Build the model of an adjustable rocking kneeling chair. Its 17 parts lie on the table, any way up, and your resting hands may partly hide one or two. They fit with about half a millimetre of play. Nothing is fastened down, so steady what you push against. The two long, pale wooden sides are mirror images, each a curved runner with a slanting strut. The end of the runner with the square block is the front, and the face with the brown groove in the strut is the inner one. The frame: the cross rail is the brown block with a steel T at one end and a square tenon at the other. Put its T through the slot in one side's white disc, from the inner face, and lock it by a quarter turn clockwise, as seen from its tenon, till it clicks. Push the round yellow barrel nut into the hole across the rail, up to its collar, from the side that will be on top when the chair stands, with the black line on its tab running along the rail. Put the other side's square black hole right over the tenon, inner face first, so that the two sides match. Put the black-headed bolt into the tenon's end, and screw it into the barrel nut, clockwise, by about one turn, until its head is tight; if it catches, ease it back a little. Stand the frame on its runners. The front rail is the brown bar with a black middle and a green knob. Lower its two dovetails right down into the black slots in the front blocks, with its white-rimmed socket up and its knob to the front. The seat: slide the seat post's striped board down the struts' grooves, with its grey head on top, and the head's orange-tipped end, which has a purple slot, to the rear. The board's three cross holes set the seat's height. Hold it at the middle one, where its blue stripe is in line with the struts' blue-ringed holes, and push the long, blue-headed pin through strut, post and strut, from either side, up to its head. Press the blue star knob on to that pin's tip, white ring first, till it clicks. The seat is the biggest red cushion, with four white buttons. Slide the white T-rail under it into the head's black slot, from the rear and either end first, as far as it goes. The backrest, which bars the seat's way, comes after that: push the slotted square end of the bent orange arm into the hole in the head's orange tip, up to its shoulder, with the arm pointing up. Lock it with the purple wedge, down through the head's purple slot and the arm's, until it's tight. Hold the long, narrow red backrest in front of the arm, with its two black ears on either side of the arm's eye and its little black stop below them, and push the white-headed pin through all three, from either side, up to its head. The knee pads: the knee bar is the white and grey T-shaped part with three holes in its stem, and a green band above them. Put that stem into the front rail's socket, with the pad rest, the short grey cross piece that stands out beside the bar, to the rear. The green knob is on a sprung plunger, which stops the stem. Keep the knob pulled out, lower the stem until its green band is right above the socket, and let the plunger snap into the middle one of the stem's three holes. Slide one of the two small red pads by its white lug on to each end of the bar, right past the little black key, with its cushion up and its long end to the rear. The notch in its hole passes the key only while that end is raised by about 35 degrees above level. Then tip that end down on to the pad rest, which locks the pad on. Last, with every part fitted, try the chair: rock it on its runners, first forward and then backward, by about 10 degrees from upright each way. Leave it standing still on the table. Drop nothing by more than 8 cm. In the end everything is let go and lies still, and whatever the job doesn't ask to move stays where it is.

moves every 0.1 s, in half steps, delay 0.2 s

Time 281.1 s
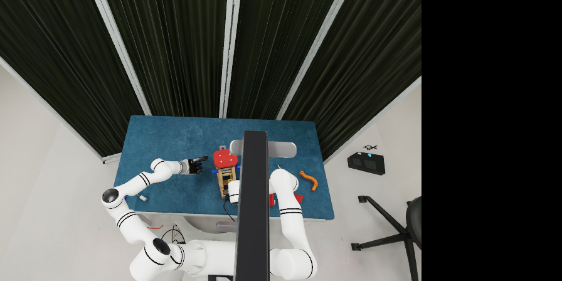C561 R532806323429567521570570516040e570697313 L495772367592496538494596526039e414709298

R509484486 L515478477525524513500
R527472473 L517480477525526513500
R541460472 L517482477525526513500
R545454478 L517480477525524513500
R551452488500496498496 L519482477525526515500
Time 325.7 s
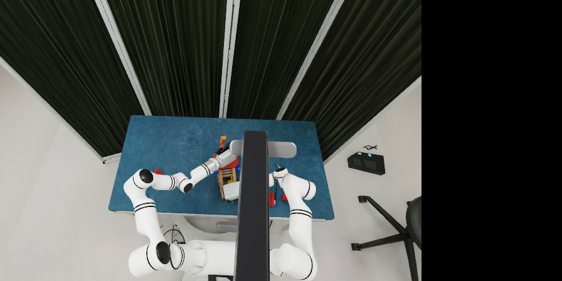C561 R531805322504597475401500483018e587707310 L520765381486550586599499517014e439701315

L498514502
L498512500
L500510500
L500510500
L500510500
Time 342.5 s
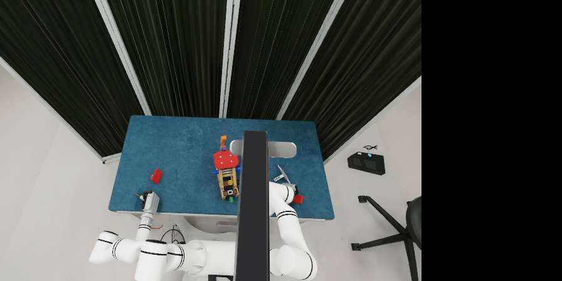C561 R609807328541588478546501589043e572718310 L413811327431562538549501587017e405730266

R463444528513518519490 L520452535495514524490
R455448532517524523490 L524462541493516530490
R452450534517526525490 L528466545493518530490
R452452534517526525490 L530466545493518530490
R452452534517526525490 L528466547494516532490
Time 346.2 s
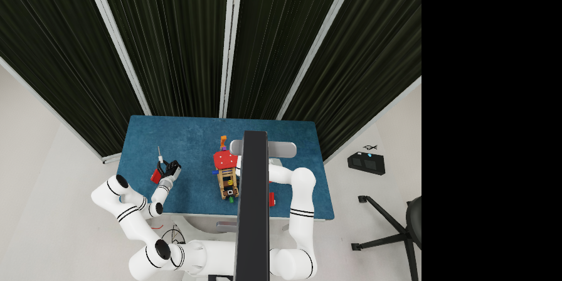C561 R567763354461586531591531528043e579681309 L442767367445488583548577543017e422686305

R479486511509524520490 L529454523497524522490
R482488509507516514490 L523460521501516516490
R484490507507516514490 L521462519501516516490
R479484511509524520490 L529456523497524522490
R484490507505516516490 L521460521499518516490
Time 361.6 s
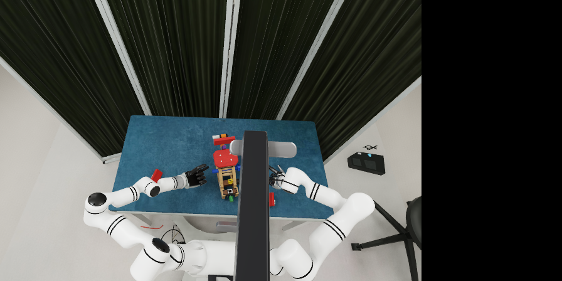C561 R576769355448526581552585506041e620687287 L499765351579468552526595518037e406700290

R548526498498494490500 L508522460498504494500
R546528498500494490500 L506526466498500498500
R554538497499484486500 L512536455500502504500
R570550493495484484500 L515546439500508506500
R546532494498492490500 L503526470e526486533
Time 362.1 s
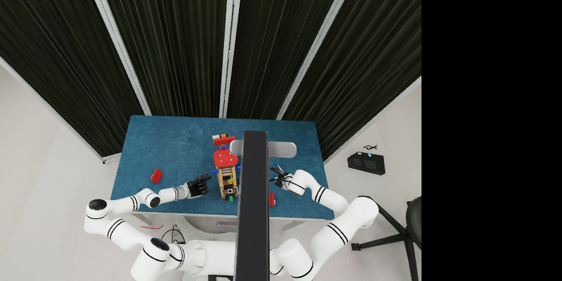C561 R587776354441533574559580512041e623689283 L502772339580467550529594515037e406704290

R544532494498492490500 L509532470496502506500
R552542494497484486500 L518542459496504510500
R568552491497484484500 L520554451491502512500
R544532494498492490500 L511532471494500506500
R544532494498492490500 L517534477492502508500
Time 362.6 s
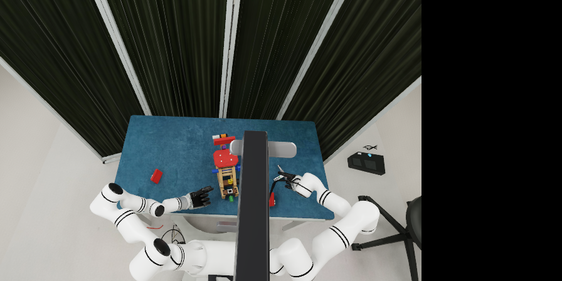C561 R598786353435541564566573519041e626692279 L505782329584474548523597512038e417700302

R552540494497484486500 L525546473491504514500
R568552489495484484500 L532556464489506517500
R544532492498492490500 L521534479492504510500
R540530494498492492500 L523534483493506512500e565498529
R544534494498486490500 L527540483491506514500
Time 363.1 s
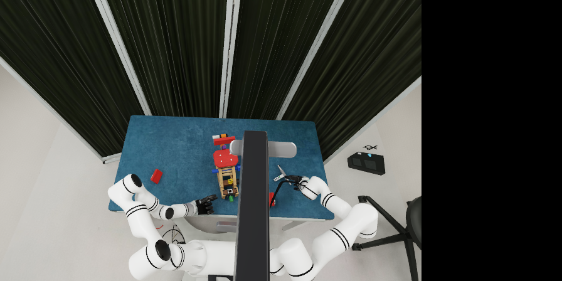C561 R609795352433548556570567525041e627696277 L511792323587485547514599505038e431702311

R552538492497490488500 L531540476491506514500
R540532492498492490500 L523534483493504512500
R528522495498494494500 L516524489494504508500
R516518499498496496500 L516516497496502506500
R508518502 L516512501
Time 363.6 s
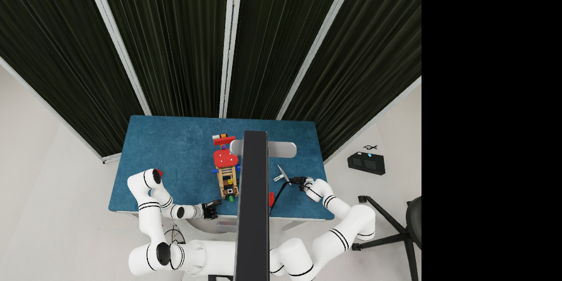C561 R616801351431554548571563532041e627700277 L517800319590498544504600498038e446702316

R500516502498500496500e498520502 L518508501498502502500
R502514502 L516506503
R504512502500500498500 L514504503
R508514500500498496500 L512504501498500502500e528494503
R506512502 L514506501e532492502
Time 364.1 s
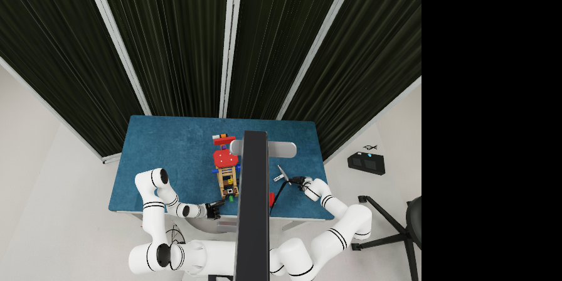C561 R616805353431555547571562533041e627703278 L521802319590500543502600496038e452702317

R506510500 L510506500
R506506500 L504504500
R506504498
R508502498
R508502498
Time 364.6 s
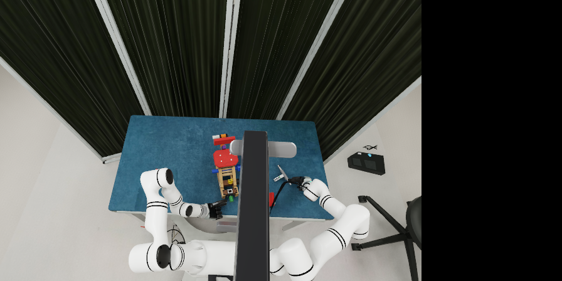C561 R615806353431555546571561534041e627705278 L523803320590501543501600496038e456701318

R508502498
R508502498
R508502498
R506502498
R504500498
R504500498
R504500498
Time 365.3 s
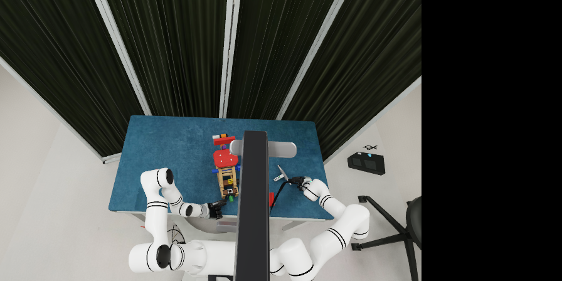C561 R616806353431556546572561534041e626705279 L523803320590501543501600496038e457701318

R504500498
R504500498
R504500500
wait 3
R494508506 L512498505500502500500
R486514511 L523498511500504500500
R479518511 L527496513
R484512507 L516498507
R490510504 L512498505
R490508506 L512500505
R488510507 L516498505
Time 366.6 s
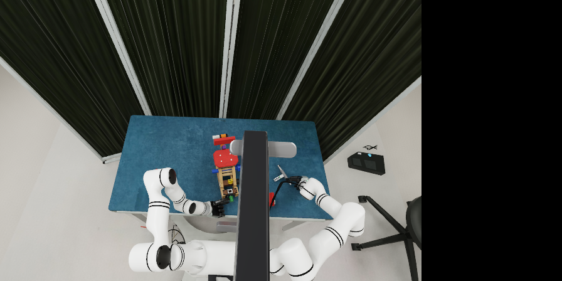C561 R613809355431556546572561534041e625708281 L527803322591501541500600496038e459700318

R486510507 L516498505
R488510507 L516498507
R490508504 L512500505
R494504502 L508500502
hold
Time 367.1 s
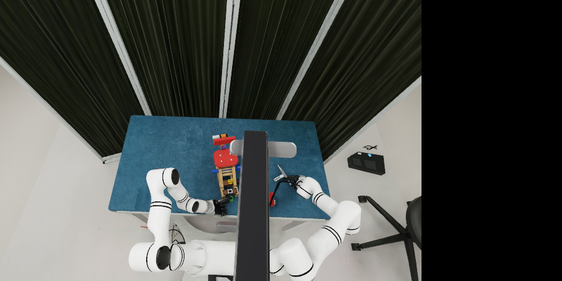C561 R610811357431556546572561534041e624710283 L530803323591501541501600496038e462700318

R500502500498500500460 L502498500500500500460
R500502500498500500460 L502498500500500500460
R500500500500500500491 L500498500500500500485
R498500500500500500491 L500498500500500500487
R498502500500500500491 L500500500500500500487
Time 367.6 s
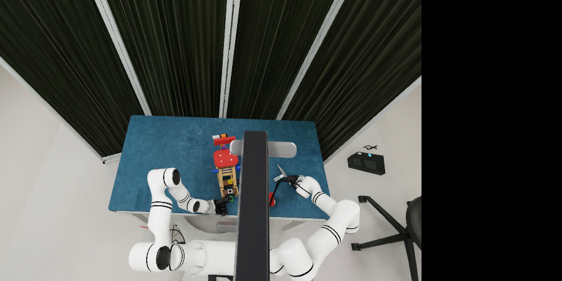C561 R611811357431556546572561533015e623709283 L531803323591501541500600496018e462700318

L500500500500500500487
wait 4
R498470500 L502500496
R498440498 L502498492
R502448504 L502498492
R490456500508494496491 L502500492
R472454491512488493491 L502500490
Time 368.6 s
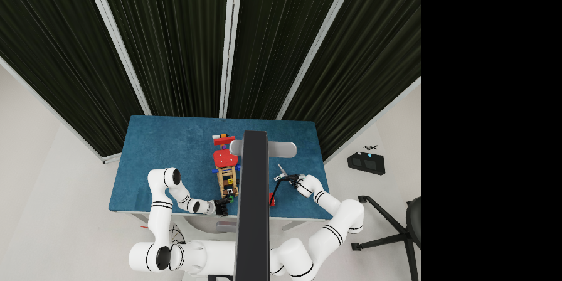C561 R610804357431556546572561533015e625705282 L531803323591502541500600496018e463700318

R453454488519478489491 L502500490
R449462484523474487491 L502500496
R439468479525470485491
R439468481525472485491
R435470479525472487491
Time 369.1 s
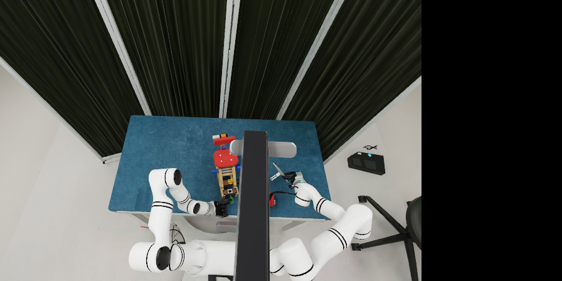C561 R598794354428555543569547555015e627704277 L531803322591501541500600496018e464700318

R437470479525474487491
R437472479525474487491
R435470481525474487491
R437472481525474487491
R437472481525474487491
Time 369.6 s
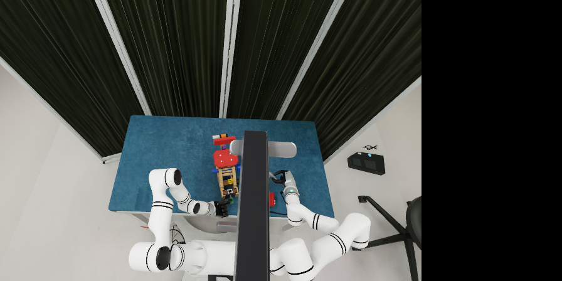C561 R582786349425555537557524579015e628714271 L531803322591501541500600496018e464700318

R437478479525474487491
R435482479525474489491
R435488479523474489491
R437490481523474487491
R437494481525474487491
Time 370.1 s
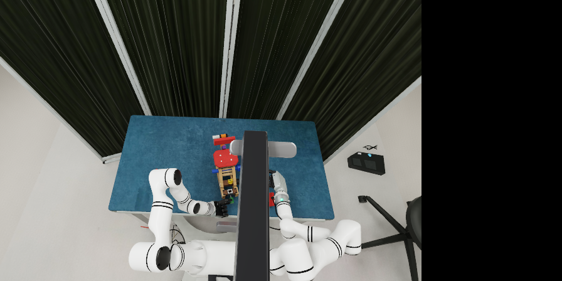C561 R564781344423556531535496594015e626725267 L531803322591501541500600496018e464700318

R437494481525474487491
R437496481525474487491
R437494481525474487491
R437494481525474487491
R441494483523474489491
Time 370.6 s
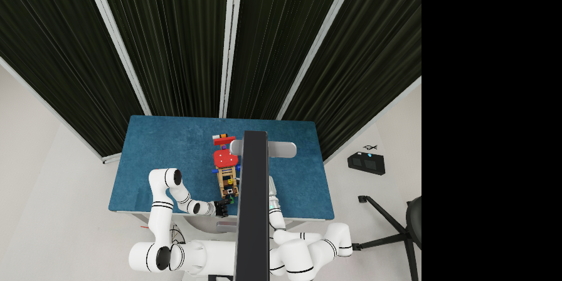C561 R549780340424559527513474596015e622732267 L531803322591501541500600496018e464700318

R461496490516484493491
R470496491512488493491
R470496491514488493491
R470496491512488493491
R476496495510490496491e491502516
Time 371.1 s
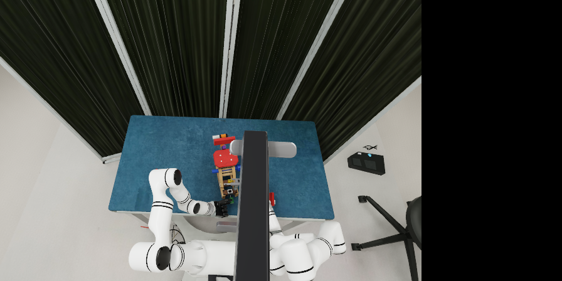C561 R538779336424561523495459591015e619736269 L531803322591501541500600496018e464700318

R482496497508492496491
R488504497506494496491
R492508496504496498491
R494512498504496500491
R492510498
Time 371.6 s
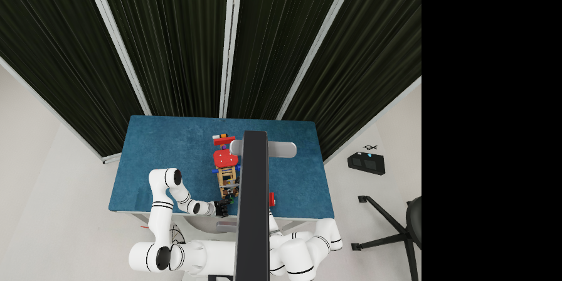C561 R534780335425562522488454588015e617737271 L531803322591501541500600496018e464700318

R494508498502498498491
hold
hold
hold
hold
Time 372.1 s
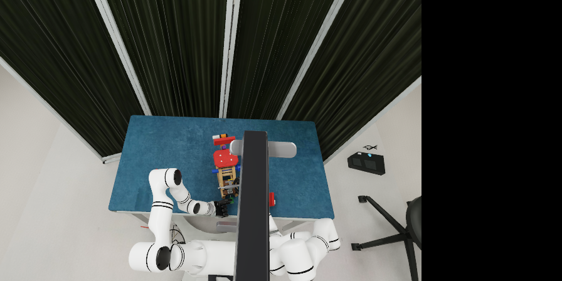C561 R533781335425562522487453588015e616738272 L531803322591501541500600496018e464700318

R502504500502498500491
R502508498
R502510498502498500491
R502508498
R502510500
R500510500
R500512500
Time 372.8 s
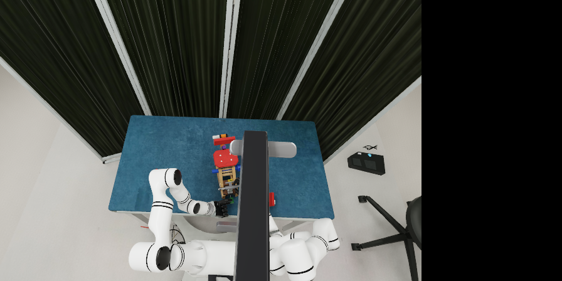C561 R533783335425562521485452587015e615739272 L531803322591501541500600496018e464700318

R502514500
R502510500
R502508500
R502508500
R502512500
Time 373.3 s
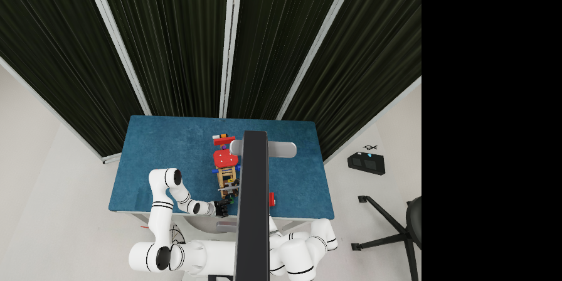C561 R533786335424562521485452587015e614740272 L531803322591501541500600496018e464700318

R502514500
R502510500
R502510500
R502512500
R502512500
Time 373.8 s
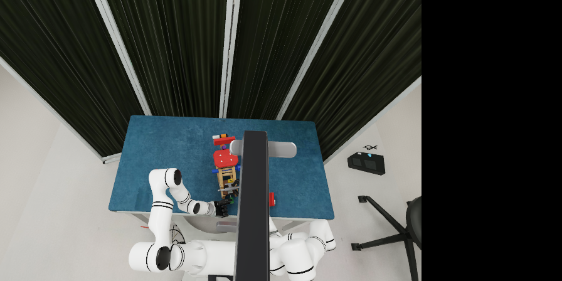C561 R533789335424562521485452587015e613742271 L531803322591501541500600496018e464700318

R502510500
R502510500
R502506500
hold
hold
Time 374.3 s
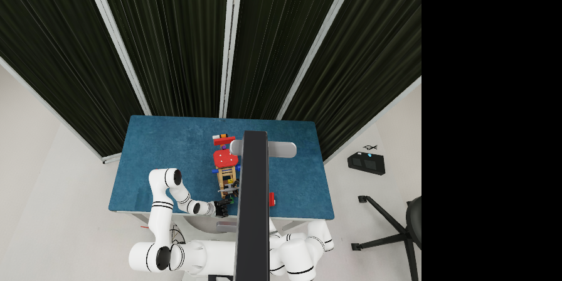C561 R533791334424562521485452587015e612743271 L531803322591501541500600496018e464700318

hold
L500500504
L498500508
L498500510
L497500512
L498500508
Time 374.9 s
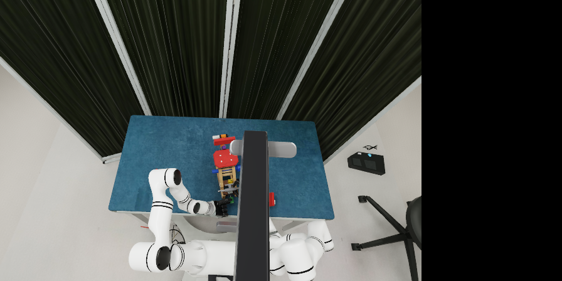C561 R533791334424562521485452587015e612743271 L531803322591502541500600496018e463700318

L498500504
hold
hold
R500500500502500500535
R500500500502500500535
R500502500500500500522
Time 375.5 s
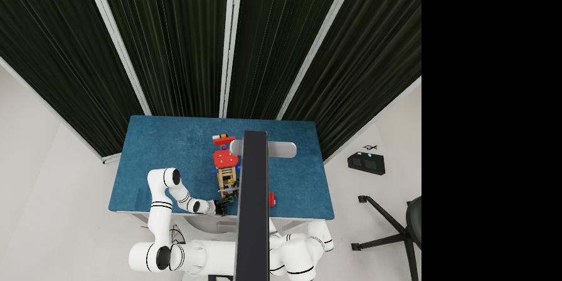C561 R533791334424562522486452587018e612743271 L531803323591501541500600496018e462700318

R500504500498500500506
hold
hold
hold
hold
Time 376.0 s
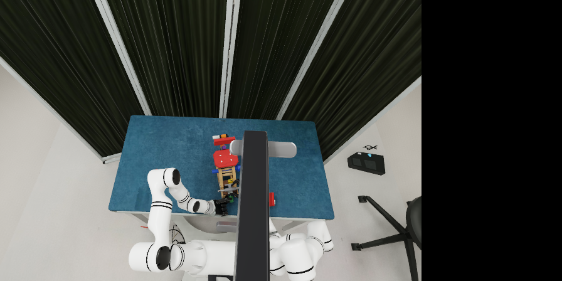C561 R534791335424561522486452587037e612743271 L531803323591501541500600496018e462700318

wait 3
R520484493
R539468488
R555458485
R559456485
R556452493500498502509
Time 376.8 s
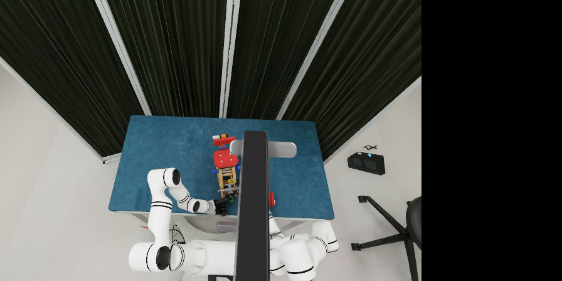C561 R539786333424561521486452587037e617738270 L531803323591501541500600496018e462700318

R552450503500498506509
R532452537497494516506
R511454566495492526500
R504460576495492526500
R501468570495494524500
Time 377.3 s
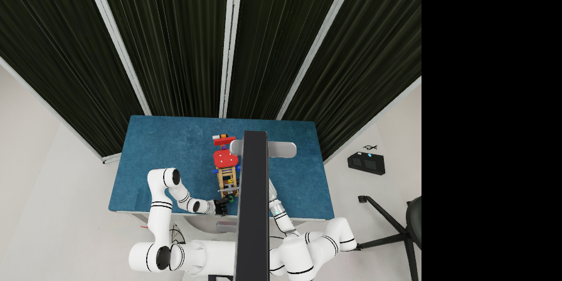C561 R549772340413547516491454588043e623725273 L531803323591501541500600496018e462700318

R502478552497496516500
R510482544495502516500
R518484543489506521500
R532490537485514517500
R541498524481520513500
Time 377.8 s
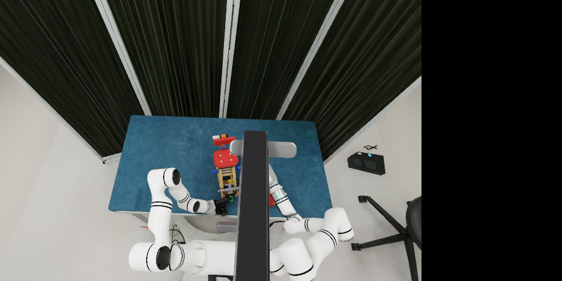C561 R550767352406531513499459591043e622722278 L531803323591501541500600496018e462700318

R551504512477526513500
R556508507477528511500
R556508503477530511500
R556508503474530509500
R556508503475530511500
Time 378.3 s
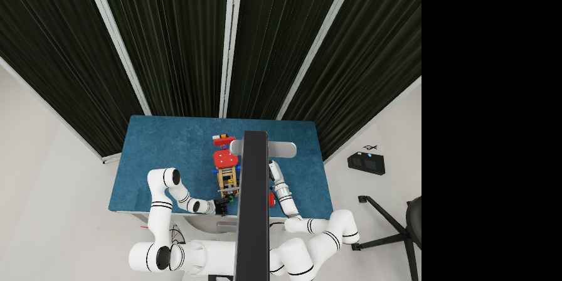C561 R562768355408525529523478595043e625718275 L531803323591501541500600496018e462700318

R556508505477530511500
R556508505477530511500
R556506505475528511500
R561508515474528509500
R563508525476526509500
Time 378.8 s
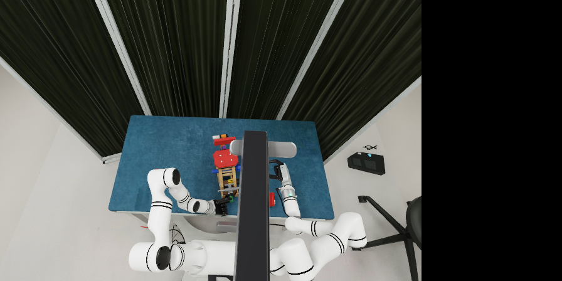C561 R578771357416525548551505586043e628711274 L531803323591501541500600496018e462700318

R560508537478520509500
R558510543480516507500
R552506542484514505500
R545514524482516505500
R540522508476520503500
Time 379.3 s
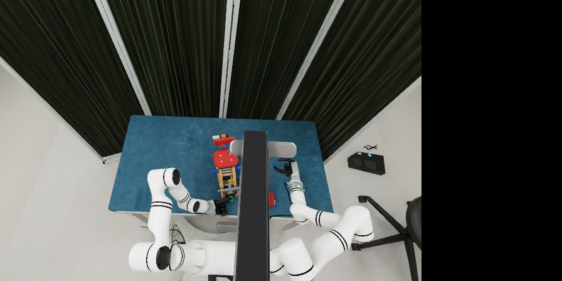C561 R592774365423529557563524573043e627701278 L531803323591501541500600496018e462700318

R523530475474522501500
R506532450474522501500
R496528452480516501500
R498522456482514499500
R495528446480518499500
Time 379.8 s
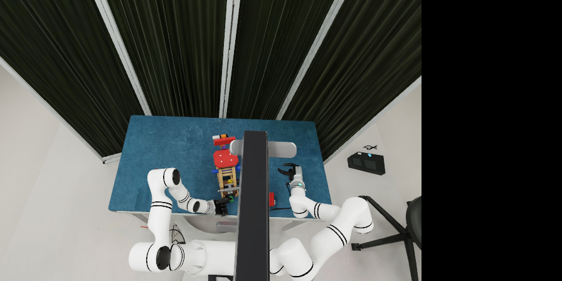C561 R596781357433540562574539555043e624696284 L531803323591501541500600496018e462700318

R492528448482516499500
R492528448480516499500
R491528444478518499500
R490526450480514501500
R492526450480514501500
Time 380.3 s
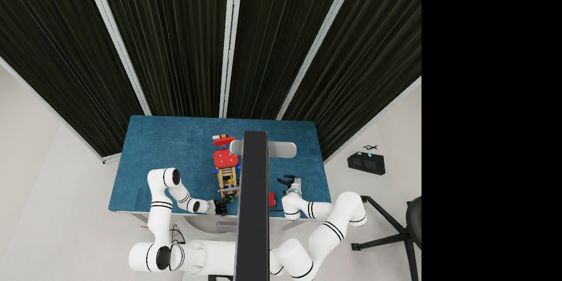C561 R595788343443552564581547535043e620697289 L531803323591501541500600496018e462700318

R493530444478518499500
R492528448482516501500
R490528448482516501500
R493530442478518499500
R492526450480514499500
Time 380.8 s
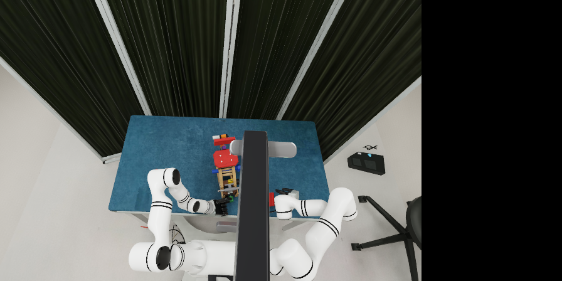C561 R594795331451561562585551516043e617701293 L531803323591501541500600496018e462700318

R494522458484514499500
R496522462484514499500
R494522464484510501500
R497516472488508501500
R497510480494506500500
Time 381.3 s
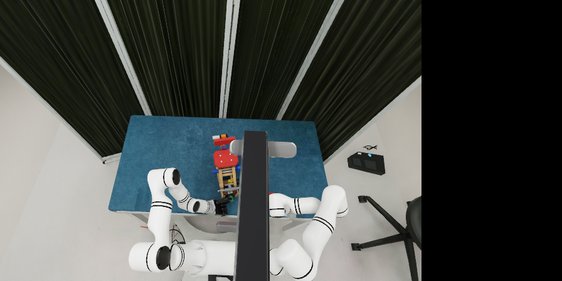C561 R592801319459572557585552496043e613705296 L531803323591501541500600496018e462700318

R496512492496504498500
R494516500
R492516504498502500500
R494514502
R494514502496502500500
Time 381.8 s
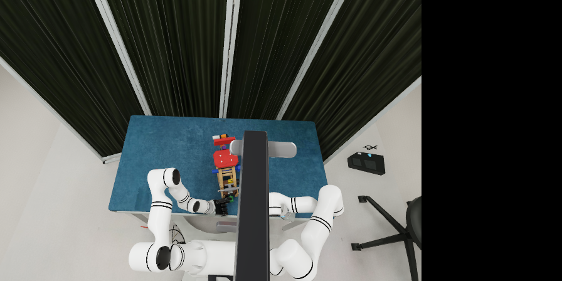C561 R591804318461573556585552491043e612708297 L531803323591501541500600496018e462700318

R494514502
R494510504
R496506502
hold
hold
